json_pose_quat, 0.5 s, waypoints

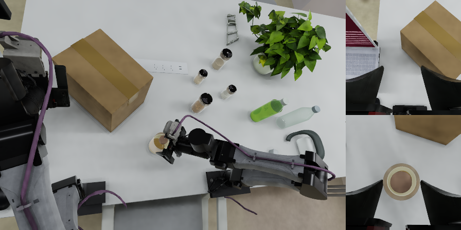R 157 -4 93, 38 72 -58, 89 -46 0, 86. L 270 354 315, 84 1 -55, 1 -100 0, 87. Camera 2 196 852, 32 -30 -90, -10 -95 28
{"right": {"position": [0.157, -0.004, 0.093], "rotation": [0.237, -0.760, -0.461, -0.392], "gripper": 0.086}, "left": {"position": [0.270, 0.354, 0.315], "rotation": [0.002, -0.880, -0.007, -0.476], "gripper": 0.087}}

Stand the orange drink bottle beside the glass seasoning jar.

{"right": {"position": [0.160, 0.002, 0.085], "rotation": [0.236, -0.758, -0.464, -0.392], "gripper": 0.087}}
